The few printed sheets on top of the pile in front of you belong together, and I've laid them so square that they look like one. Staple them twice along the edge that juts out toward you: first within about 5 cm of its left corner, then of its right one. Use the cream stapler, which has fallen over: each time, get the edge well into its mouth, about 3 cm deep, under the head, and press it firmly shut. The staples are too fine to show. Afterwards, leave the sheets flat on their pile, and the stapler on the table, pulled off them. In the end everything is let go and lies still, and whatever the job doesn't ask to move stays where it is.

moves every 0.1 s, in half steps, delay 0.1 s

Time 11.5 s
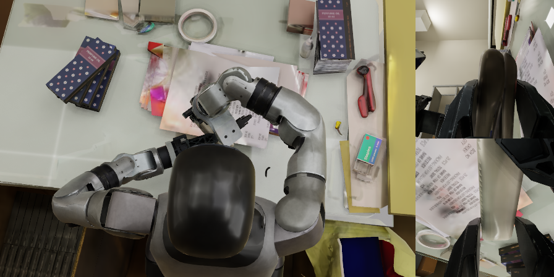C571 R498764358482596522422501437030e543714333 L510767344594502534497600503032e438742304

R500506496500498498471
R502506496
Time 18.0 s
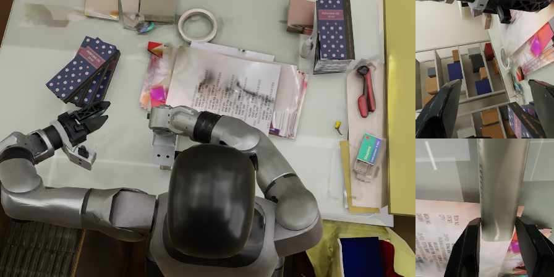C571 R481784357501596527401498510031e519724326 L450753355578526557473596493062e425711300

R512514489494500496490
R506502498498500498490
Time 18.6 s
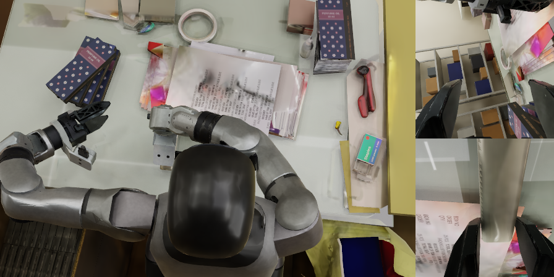C571 R481784357501596527401498510031e519724326 L450753355578526557473596493062e425711300

R510506496
R510508496
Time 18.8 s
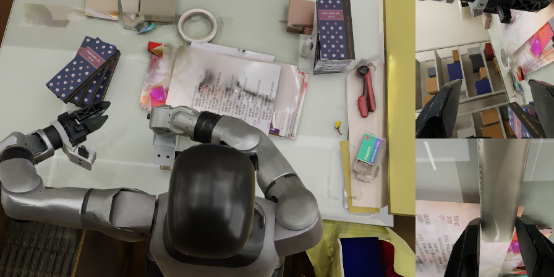C571 R481784357501596527401498510031e519724326 L450753355578526557473596493062e425711300

R510506496
R508506496
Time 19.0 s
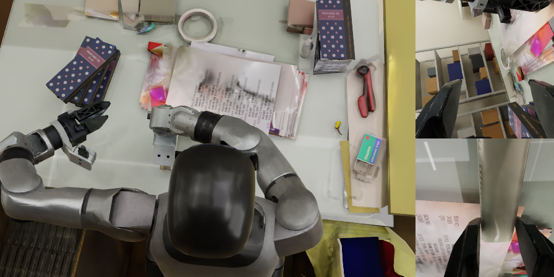C571 R481784357501596527401498510030e520724326 L450753355578526557473596493062e425711300

R508506496
R508506498
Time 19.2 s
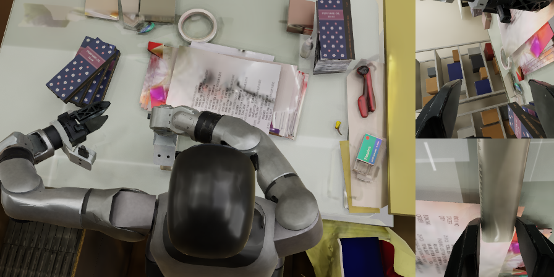C571 R481784357501596527401498510030e520724326 L450753355578526557473596493062e425711300

R506506496
R506506496
R506506496
R506506496
R506506496
R506506496
R506506496
R510512494
R512520489494502498490
R513524487492504498490
R517528485492504496490
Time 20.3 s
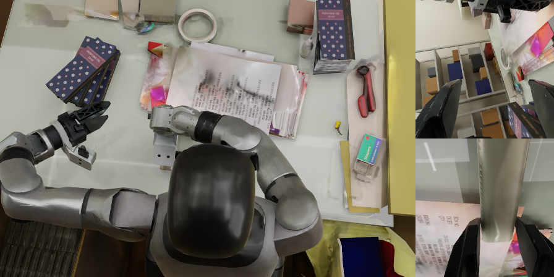C571 R482784357500596527401498510030e520724326 L450753355578526557473596493062e425711300

R519530483490504496490
R521532481490504496490
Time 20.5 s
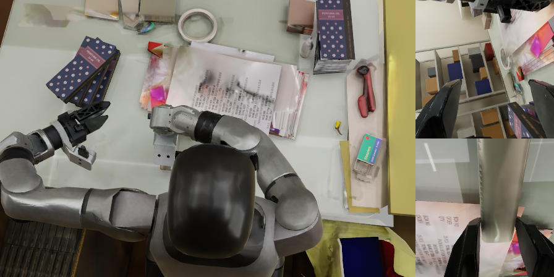C571 R482784357500596526401497511031e520724326 L450753355578526557473596493062e425711300

R519528481490502494490
R519528481490502494490
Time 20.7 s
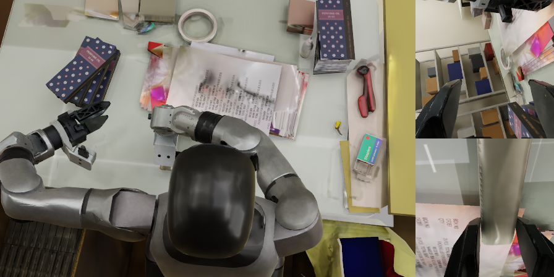C571 R482785357500597526401497511030e520724326 L450753355578526557473596493062e425711300

R500500500500500500490
R500500500500500500490
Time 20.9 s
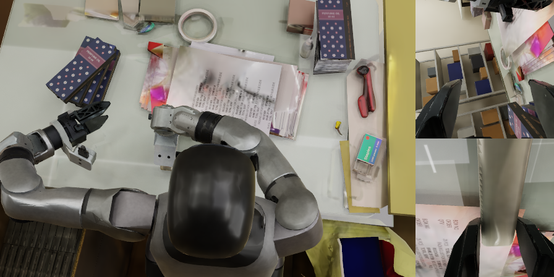C571 R482785356500597526401497511030e520724326 L450753355578526557473596493062e425711300

R500502496
R502504498
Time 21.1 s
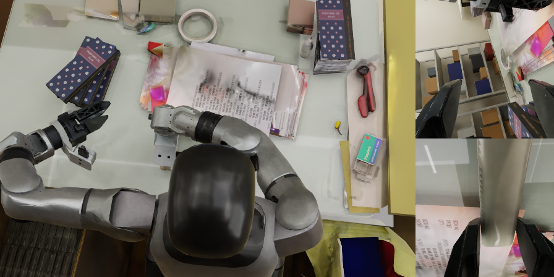C571 R482785356500597526401497511030e520724326 L450753355578526557473596493062e425711300

R502502502502498496490
R500500504506496494490
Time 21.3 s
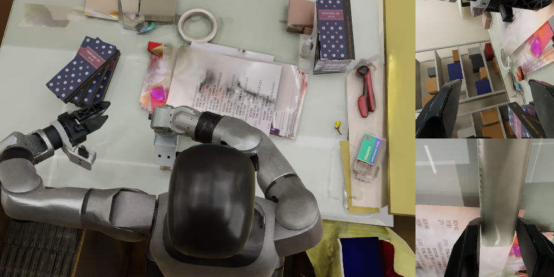C571 R482785356500597526401497511030e520724326 L450753355578526557473596493062e425711300

R502494504512496493490
R502488502516498495490
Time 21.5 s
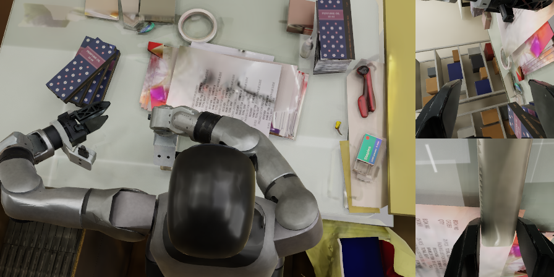C571 R482785356501596526401498511030e519724325 L450753355578526557473596493062e425711300

R498488492512498497490
R496490490508498500490
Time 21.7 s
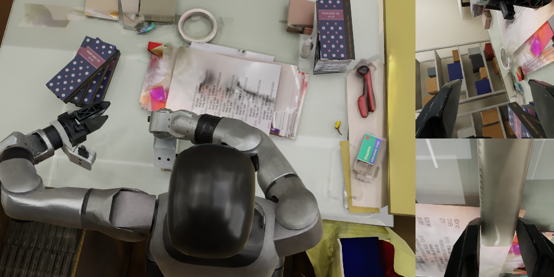C571 R482785356503596529400500510030e520725326 L450753355578526557473596493062e425711300

R493492474
R490492462
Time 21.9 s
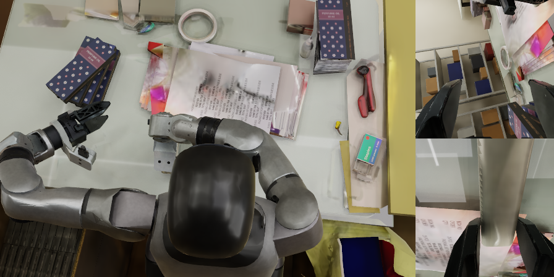C571 R482784354503595530400501510030e522726326 L450753355578526557473596493062e425711300

R490492450502500502490
R489490446
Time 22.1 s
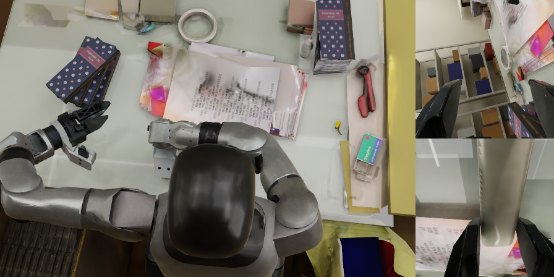C571 R482784350504595530400501509030e523727326 L450753355578526557473596493062e425711300

R534488454502502504490
R578486464504504504490
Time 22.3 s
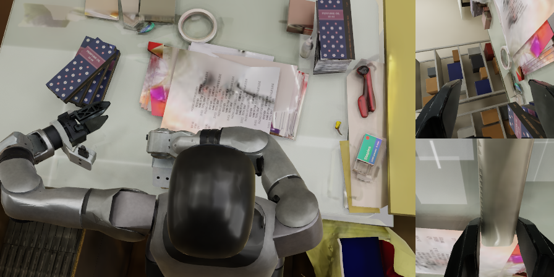C571 R483785344504596529400501510030e526729326 L450753355578526557473596493062e425711300

R613484473504506504490e615494523
R609482467504504506490e611480513
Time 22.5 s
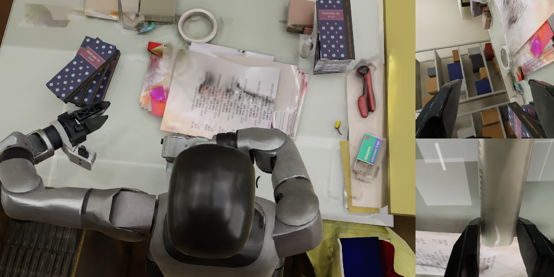C571 R493785342506596529401502513030e535730327 L450753355578526557473596493062e425711300

R613484467502506506490
R608486465500504508490
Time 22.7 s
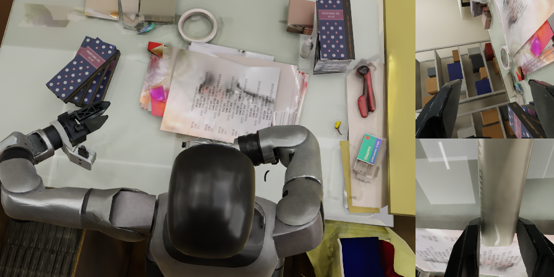C571 R505784340508595529401503516030e545729328 L450753355578526557473596493062e425711300

R601486471502502508490
R599486479504502508490
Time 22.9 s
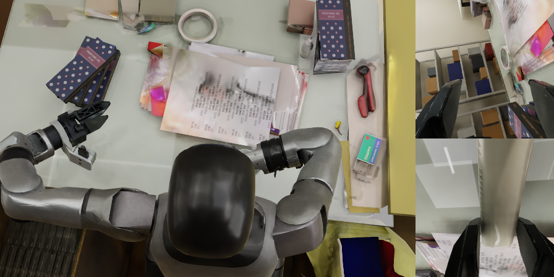C571 R517784336509596527402504519030e556727325 L450753355578526557473596493062e425711300

R560490495504500508490e561460481
R524492509504498508490e528466497
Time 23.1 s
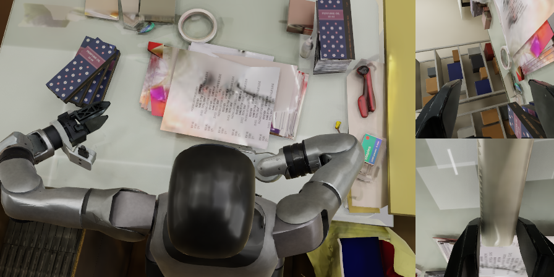C571 R526783334509596527402503521030e564724323 L450753355578526557473596493062e425711300

R493494512502496508490
R496496508
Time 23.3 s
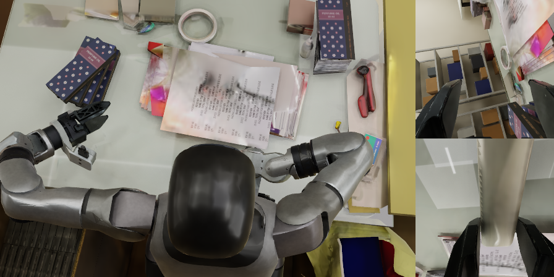C571 R528783334507596527402501520030e566721322 L450753355578526557473596493062e425711300

R494494510
R495492512506500504490
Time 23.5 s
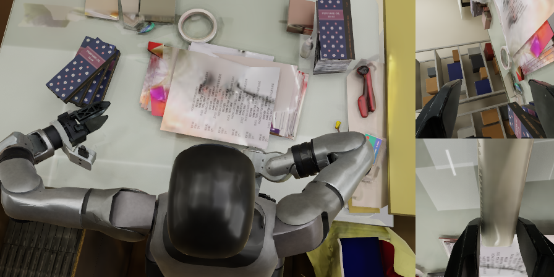C571 R528783334507596526402501520030e566721322 L450753355578526557473596493062e425711300

R495492512506500504490
R495492512506500504490
R494494510
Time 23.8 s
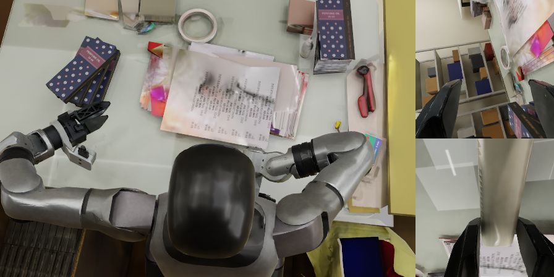C571 R528783334507596527402501520030e566721322 L450753355578526557473596493062e425711300

R496494508
R496496506
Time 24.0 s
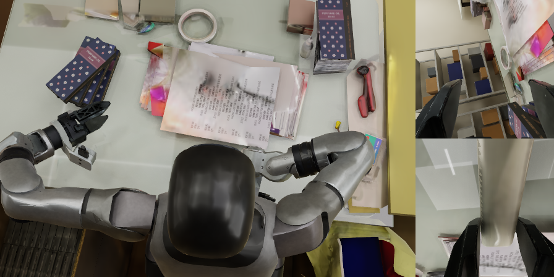C571 R528783335506596527402500520030e566721322 L450753355578526557473596493062e425711300

R498496504
hold
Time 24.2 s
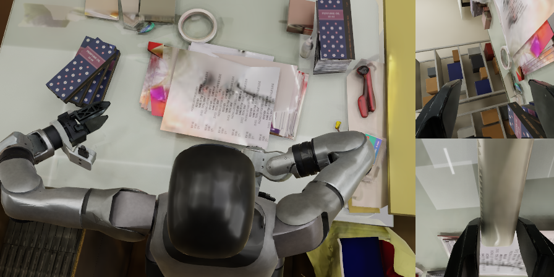C571 R528783335506596528402500520030e567721322 L450753355578526557473596493062e425711300

hold
hold
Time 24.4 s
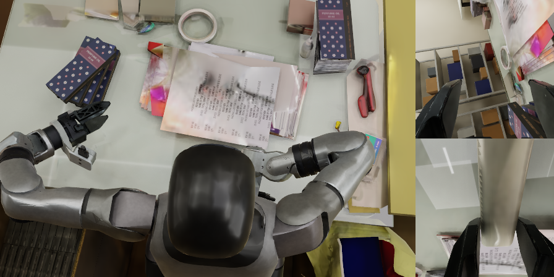C571 R527782335505596528402500520030e567721322 L450753355578526557473596493062e425711300

hold
R504504508502498500490
R509508518
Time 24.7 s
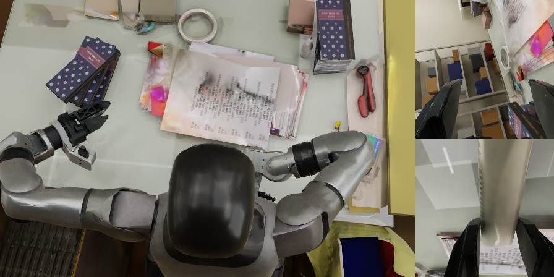C571 R527782335505596529402499520030e567720322 L450753355578526557473596493062e425711300

R511512522
R511514518
